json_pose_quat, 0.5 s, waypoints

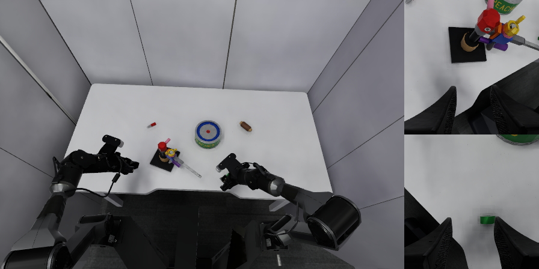R 211 -139 74, 32 30 -90, 71 -70 2, 46. L 211 229 177, 34 -44 -83, -41 -87 29, 36. Camera -89 -22 936, 50 -1 -87, 2 -100 2
{"right": {"position": [0.211, -0.139, 0.074], "rotation": [0.080, -0.898, -0.377, -0.214], "gripper": 0.046}, "left": {"position": [0.211, 0.229, 0.177], "rotation": [0.194, 0.941, -0.171, 0.215], "gripper": 0.036}}

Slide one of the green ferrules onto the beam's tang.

{"right": {"position": [0.226, -0.160, 0.050], "rotation": [0.054, -0.909, -0.395, -0.117], "gripper": 0.047}, "left": {"position": [0.215, 0.230, 0.177], "rotation": [0.195, 0.939, -0.165, 0.230], "gripper": 0.035}}
